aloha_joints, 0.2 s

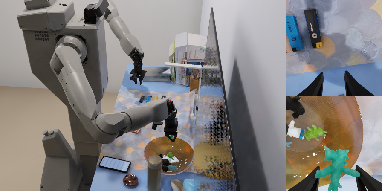R joints -62 -54 87 104 44 27 63, 540 -197 114, 19 3 -98, 7 100 5, 51. L joints 14 89 -56 -129 -12 29 55, 291 356 102, 1 0 -100, -97 25 -1, 30. Camera 497 -1544 1304, -7 82 -56, 100 9 0
[0.251, 1.551, -0.976, -2.251, -0.208, 0.507, 0.954, 0.34, -1.077, -0.941, 1.527, 1.822, 0.760, 0.479, 1.103, 0.57]

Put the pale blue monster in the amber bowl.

[0.251, 1.551, -0.976, -2.251, -0.208, 0.507, 0.954, 0.35, -1.067, -0.995, 1.542, 1.736, 0.963, 0.643, 0.897, 0.11]
